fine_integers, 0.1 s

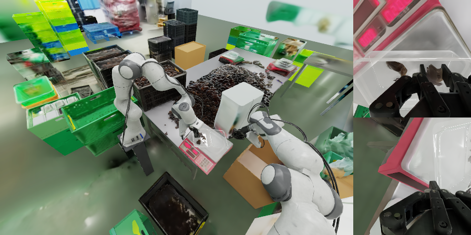R 542 -50 140, -42 49 -77, -48 60 64, 0. L 363 122 132, 31 -19 -93, 58 81 3, 32. Camera -131 -254 994, 40 54 -74, 80 -60 0
54164,-5025,14044,9236,-25870,-9267,0,36329,12165,13177,8576,26392,-1141,3212

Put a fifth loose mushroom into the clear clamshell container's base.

53623,-4232,13143,9266,-25894,-9420,41,35529,10846,13173,8577,26300,-1747,3239
